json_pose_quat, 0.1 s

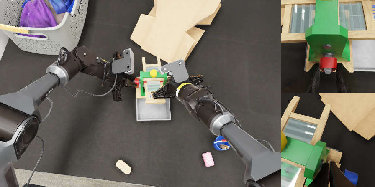R 427 -67 114, 57 29 -77, 46 -89 0, 0. L 417 54 99, 13 -63 -76, -99 -15 -4, 19. Camera 85 -12 854, 36 4 -93, 12 -99 0
{"right": {"position": [0.427, -0.067, 0.114], "rotation": [0.079, -0.913, -0.223, -0.332], "gripper": 0.000}, "left": {"position": [0.417, 0.054, 0.099], "rotation": [0.210, 0.707, -0.617, 0.272], "gripper": 0.019}}

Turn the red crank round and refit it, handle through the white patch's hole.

{"right": {"position": [0.427, -0.065, 0.115], "rotation": [0.082, -0.911, -0.228, -0.334]}, "left": {"position": [0.418, 0.045, 0.098], "rotation": [0.214, 0.703, -0.620, 0.274], "gripper": 0.007}}
